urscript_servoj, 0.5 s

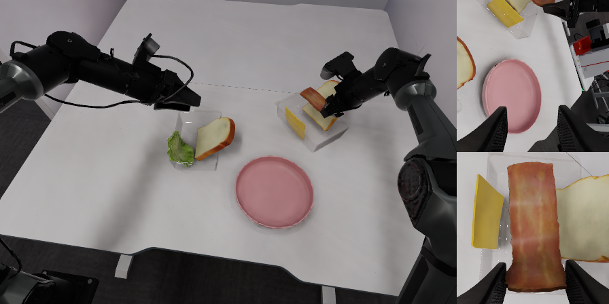R joints 2 127 -112 13 59 -48, 532 -252 144, 37 22 -90, 68 -73 10, 46. L joints -4 100 -80 -60 66 29, 375 86 272, 19 -81 -55, -32 -58 75, 39. Camera 6 -50 674, 54 8 -84, 15 -99 0
servoj([0.0419, 2.2102, -1.9607, 0.2336, 1.0336, -0.8333]) # right
rq_move(136) # right
servoj([-0.0759, 1.7398, -1.3996, -1.0510, 1.1446, 0.4980]) # left
rq_move(155) # left

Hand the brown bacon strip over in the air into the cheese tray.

servoj([0.0442, 2.2083, -1.9624, 0.2134, 1.0264, -0.8069]) # right
rq_move(177) # right
servoj([-0.0624, 1.7350, -1.4015, -1.0444, 1.1441, 0.5015]) # left
rq_move(152) # left
